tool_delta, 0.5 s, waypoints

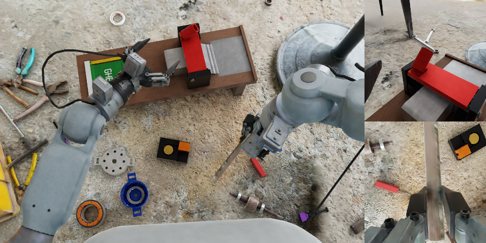R 158 899 220, -24 97 -5, -80 -17 57, 15. L -47 857 462, 62 20 76, 77 -1 -63, 101. Camera 1197, 0 96 29, 100 0 0

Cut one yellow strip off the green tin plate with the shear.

R491525443492490503485 L510502517495503502500
